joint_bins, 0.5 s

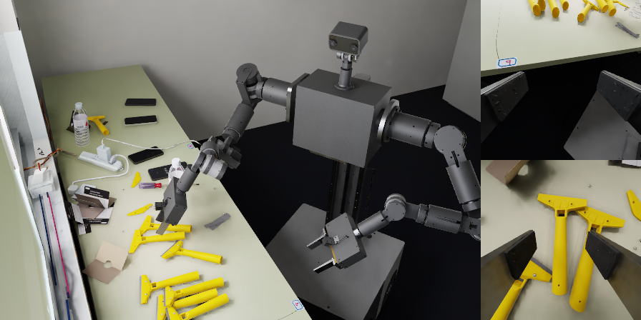R joints 154 -94 50 54 6 -102 -104, 645 -396 75, 33 -37 -87, -75 -66 -1, 60. L joints -121 -52 166 -122 -19 47 -38, 494 133 77, 40 -63 -66, -76 -63 14, 86. Torso joints 489. Base. Camera 1604 561 1258, -69 -45 -56, -54 84 0

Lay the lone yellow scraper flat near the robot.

125 128 127 119 126 137 131 116 128 128 128 128 128 128 128 253 128 128 128 128
